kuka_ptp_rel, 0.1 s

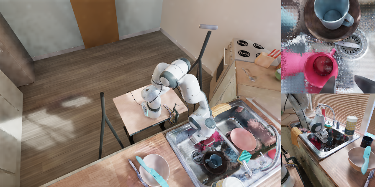R joints 5 10 16 -145 8 158 58, 435 186 -56, 0 14 -99, 0 -99 -14, 41. Camera 650 -459 1124, -57 29 -77, 45 90 0

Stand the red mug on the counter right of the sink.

PTP_REL {A1 0.02, A2 -0.02, A3 -0.04, A4 0.04, A5 0.01, A6 -0.08, A7 -0.05}
GRIP(39.5)
